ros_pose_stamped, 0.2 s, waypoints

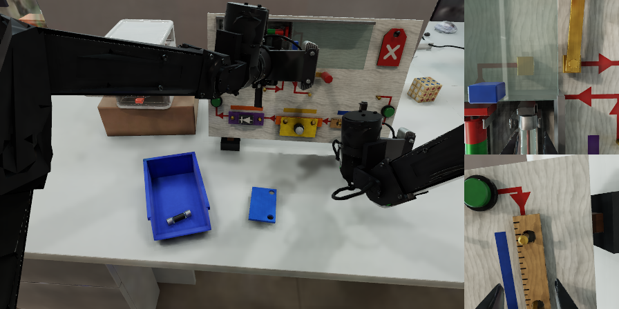R 498 -220 96, 92 -29 -25, -26 0 -97, 37. L 546 -26 236, 88 -40 -25, -27 2 -96, 18. Camera -30 33 483, 74 3 -67, 5 -100 1
right_pose: {position: {x: 0.4979, y: -0.2200, z: 0.0956}, orientation: {x: -0.492, y: 0.618, z: -0.507, w: 0.344}}
right_gripper: {position: 0.0370}
left_pose: {position: {x: 0.5459, y: -0.0260, z: 0.2356}, orientation: {x: -0.461, y: 0.642, z: -0.529, w: 0.309}}
left_gripper: {position: 0.0180}

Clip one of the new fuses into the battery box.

right_pose: {position: {x: 0.4977, y: -0.2202, z: 0.0956}, orientation: {x: -0.492, y: 0.618, z: -0.507, w: 0.344}}
right_gripper: {position: 0.0378}
left_pose: {position: {x: 0.5408, y: -0.0208, z: 0.2386}, orientation: {x: -0.498, y: 0.618, z: -0.498, w: 0.349}}
left_gripper: {position: 0.0172}
